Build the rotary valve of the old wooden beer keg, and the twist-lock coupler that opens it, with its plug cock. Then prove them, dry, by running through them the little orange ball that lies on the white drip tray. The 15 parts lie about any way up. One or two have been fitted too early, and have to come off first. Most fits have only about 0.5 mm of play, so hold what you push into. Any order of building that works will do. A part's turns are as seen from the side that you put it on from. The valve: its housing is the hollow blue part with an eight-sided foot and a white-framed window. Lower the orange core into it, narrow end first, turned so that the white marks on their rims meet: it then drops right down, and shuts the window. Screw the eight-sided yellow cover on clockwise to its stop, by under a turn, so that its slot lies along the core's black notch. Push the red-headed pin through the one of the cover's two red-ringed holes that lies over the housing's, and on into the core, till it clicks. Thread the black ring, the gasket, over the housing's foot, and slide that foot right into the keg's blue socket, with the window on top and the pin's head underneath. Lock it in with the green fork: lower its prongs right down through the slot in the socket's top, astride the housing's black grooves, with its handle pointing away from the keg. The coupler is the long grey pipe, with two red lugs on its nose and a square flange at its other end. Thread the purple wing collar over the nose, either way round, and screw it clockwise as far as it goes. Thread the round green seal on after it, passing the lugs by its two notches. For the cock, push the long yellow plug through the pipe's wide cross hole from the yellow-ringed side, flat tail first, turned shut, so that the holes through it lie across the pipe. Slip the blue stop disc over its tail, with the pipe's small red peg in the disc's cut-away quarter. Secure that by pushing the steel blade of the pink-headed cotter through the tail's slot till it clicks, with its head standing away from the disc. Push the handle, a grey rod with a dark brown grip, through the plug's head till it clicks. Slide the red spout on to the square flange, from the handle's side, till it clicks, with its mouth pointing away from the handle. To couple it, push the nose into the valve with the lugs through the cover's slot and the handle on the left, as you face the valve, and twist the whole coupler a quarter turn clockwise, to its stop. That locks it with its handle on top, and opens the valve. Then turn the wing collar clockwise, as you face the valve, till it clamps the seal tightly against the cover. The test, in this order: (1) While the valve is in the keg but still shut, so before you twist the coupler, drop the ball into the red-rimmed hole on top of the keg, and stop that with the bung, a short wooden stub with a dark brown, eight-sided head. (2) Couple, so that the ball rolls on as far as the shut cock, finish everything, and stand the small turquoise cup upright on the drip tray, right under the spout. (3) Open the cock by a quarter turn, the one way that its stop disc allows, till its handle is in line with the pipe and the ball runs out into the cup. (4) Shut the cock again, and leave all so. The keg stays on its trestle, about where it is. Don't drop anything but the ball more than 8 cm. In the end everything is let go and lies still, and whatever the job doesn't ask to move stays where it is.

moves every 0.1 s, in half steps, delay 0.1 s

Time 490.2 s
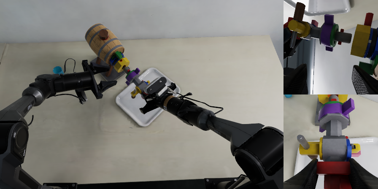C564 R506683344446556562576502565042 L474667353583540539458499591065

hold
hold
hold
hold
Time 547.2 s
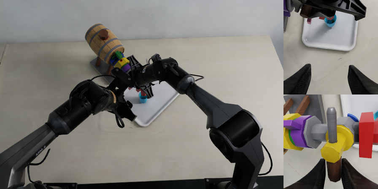C564 R491674353453583531544552427023 L486658323520591535576508435053

R497500497
hold
hold
hold
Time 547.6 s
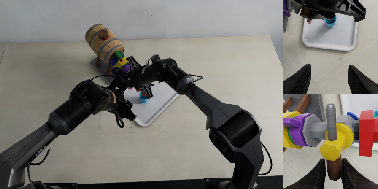C564 R490674352453583531544552427023 L486658323520591535576508435053

hold
R500500500500500500512
R500500500500500500512
R500500500500500500506
hold
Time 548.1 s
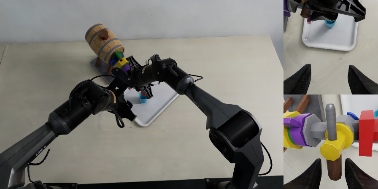C564 R490674352453583531544552427034 L486658323520591535576508435053

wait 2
R501500497504494498500
R502502495508486494500
R518476486508486494500
R534452477505490496500
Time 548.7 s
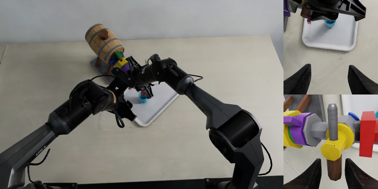C564 R490674352453583531547553430034 L486658323520591535576508435053

R550438459504494498526
R563436449502498499526
R557456449502498499513
R545476459
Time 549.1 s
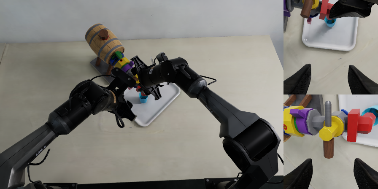C564 R497665346453583531550554432059 L486658323520591535576508435053

R532490469
R526494476
R522494480
R519492483
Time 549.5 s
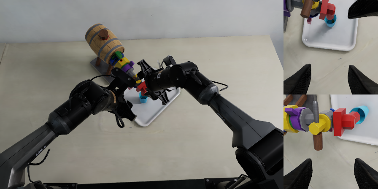C564 R502663341453583530551553432059 L486658323520591535576508435053

R515492485
R515492485
R515492485
R512492488
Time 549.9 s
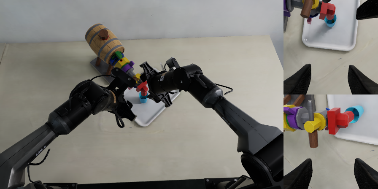C564 R504663338454583530551553433059 L486658323520591535576508435053

R508492494
R506494498
R504496498
R504496498
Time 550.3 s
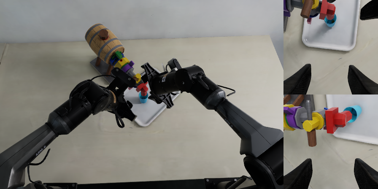C564 R505662337454583530551553433059 L486658323520591535576508435053

R504496498
R502496499
R501496502
hold
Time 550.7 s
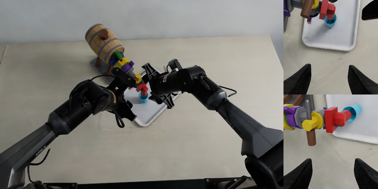C564 R505662337453583530551553432059 L486658323520591535576508435053

hold
hold
hold
L505488526507496495460
L510472552512492488460
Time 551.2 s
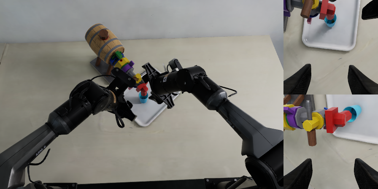C564 R506662337453583530551554433059 L487658323520591535576508435046

L508462575517488484462
L502458586518486481482
L501460589520486481500
L500472561514490487500
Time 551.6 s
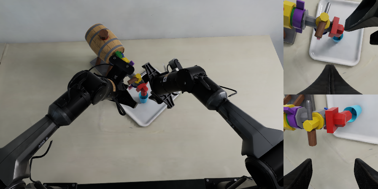C564 R505662337453583530551554433059 L487653334524586544580508441000

L498474560514490487500
L493472569513488486500
L488466584517486484500
L491474560513490486500
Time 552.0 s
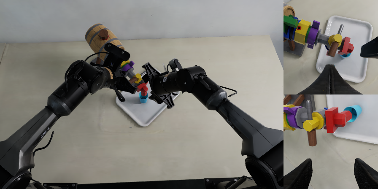C564 R505662337453583530551554433059 L486649345526581552584507447000

L489476559514490487500
L484476568514488487500
L479472583516486487500
L483478562512490488500
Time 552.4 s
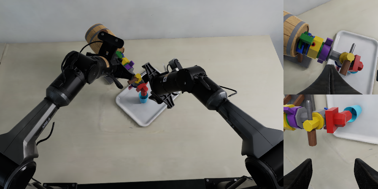C564 R505662337453583530551554433059 L483645355527576559588506453000

L481480563513490490500
L479480568515488489500
L472476582517486488500
L479482562513490490500
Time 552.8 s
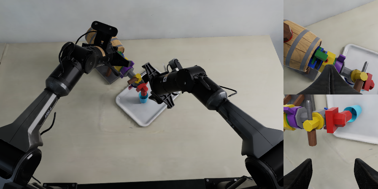C564 R505662337453583530551554433059 L480643366526571566591505459000

L477484562513490490500
L476484569515490489500
L472484577515488489500
L476486560512490493500
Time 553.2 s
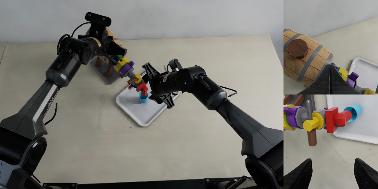C564 R505662337453583530551554433059 L476642377525565572593503464000

L478488551510492493500
L482488545510494493500
L482490545510494493500
L484490539510494493500
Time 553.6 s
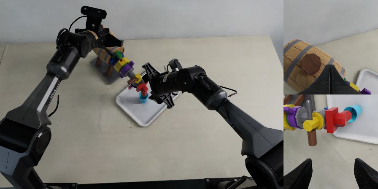C564 R505662337453583530551554433059 L472642385523562575595503469000

L487490532508496494500
L490490526508496494500
L491488524507496495500
L491488524507496495500
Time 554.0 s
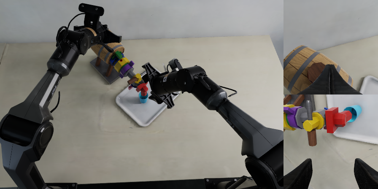C564 R505662337453583530551554433059 L470642390523559577596502471000

L490488522507496495500
L489490520507496497500
L492490517505498496500
L494490511505498496500
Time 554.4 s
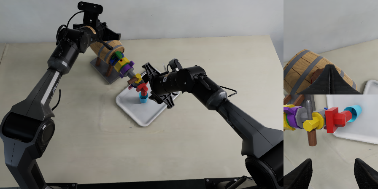C564 R505662337453583530551554433059 L469642392522558578596502472000

L494490507
L498490505
L498490505
L497490503
L497492503
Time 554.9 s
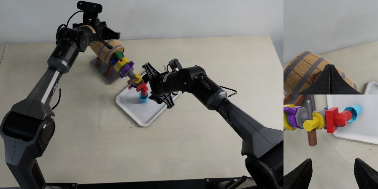C564 R505662337453583530551554433059 L469642393522557579596502472000

L499494503
L500496500
hold
hold
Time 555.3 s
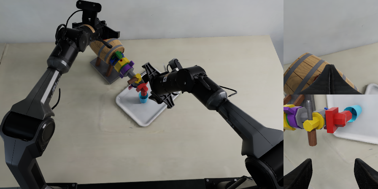C564 R505662337453583530551554433059 L469641394522556580596501473000

L496508502
L493516505
L493518505
L493524503
L494528502
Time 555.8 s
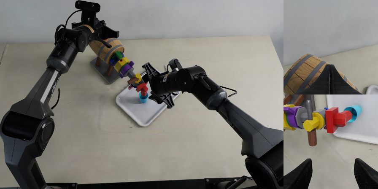C564 R505662337453583530551554433059 L468641394522555580596500473000

L494530502
L497528503
L497528503
L498530501
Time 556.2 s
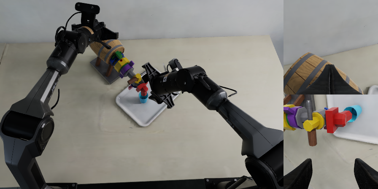C564 R505662337453583530551554433059 L467643395522555581596500473000

L498532501
L498526501
L498520501
L498516501
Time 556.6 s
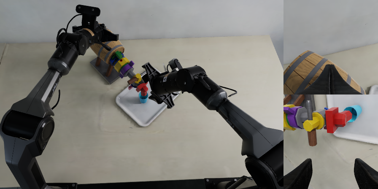C564 R505662337453583530551554433059 L467646395522555581596500473000

L498516501
L499516498
L499514498
L499512498
L500508500
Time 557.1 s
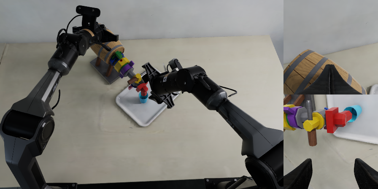C564 R505662337453583530551554433059 L467647395522555580596500473000

L500506500
L500506500
L500504500
L500504500
L500504500
L500504500
L500504500
L500504500
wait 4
L501490497
L502476495
L505456491
L508438488
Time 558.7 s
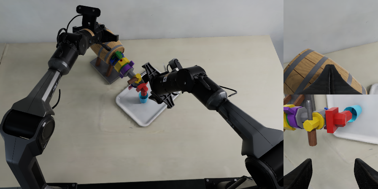C564 R505662337453583530551554433059 L467647395522557579596501473000

L499434463502500499540
L490442437502500499540
L491452445504500498540
L490458437504500498527
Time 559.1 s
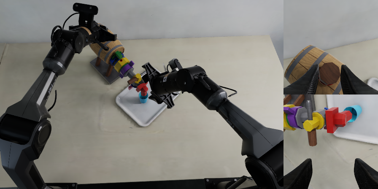C564 R505662337453583530551554433059 L466642390522559578596500473039

L487466429504500498514
L486468428
L491464449508500499500
L493460459510500498500
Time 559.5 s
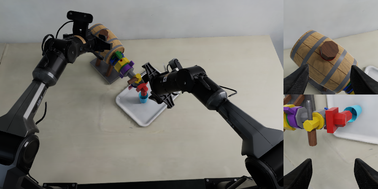C564 R505662337453583530551554433059 L463642380521562576596500473059

L495462463512500497500
L495464463512500497500
L496464467512500497500
L497464473512500497500
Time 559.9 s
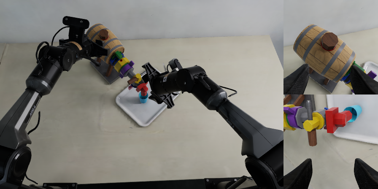C564 R505662337453583530551554433059 L461641373521561576596501473059

L499466477511500495500
L499466478511500495500
L499466478511500495500
L498466479512500497500
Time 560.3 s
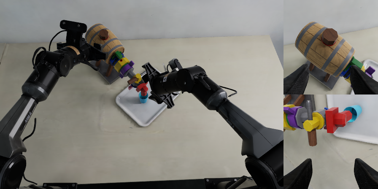C564 R505662337453583530551554433059 L460640370521560577596501473059

L500466485510502498500
L502468490510502498500
L503470492509500496500
L502470495509500496500
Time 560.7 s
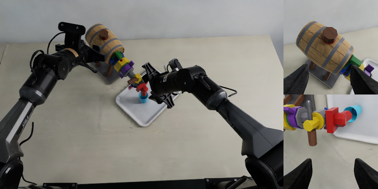C564 R505662337453583530551554433059 L460640368521559578596501473059

L502470495509500496500
L503468497509500496500
L503474497507500497500
L504484498
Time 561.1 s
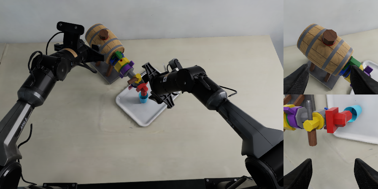C564 R505662337453583530551554433059 L460637367521557579596501473059

L504492498
hold
hold
hold
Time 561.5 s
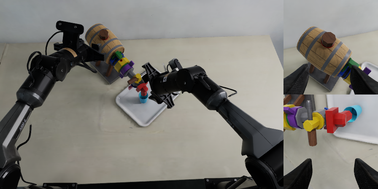C564 R505662337453583530551554433059 L460636367522556580596501473059

hold
hold
hold
hold
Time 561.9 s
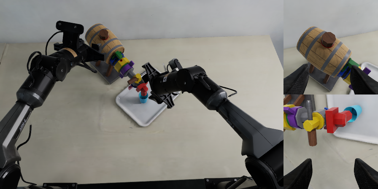C564 R505662337453583530551554433059 L460636367522556580596501473059

hold
hold
hold
hold
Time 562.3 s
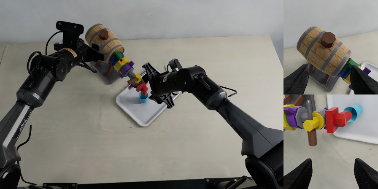C564 R505662337453583530551554433059 L460636367522556580596501473059

hold
hold
hold
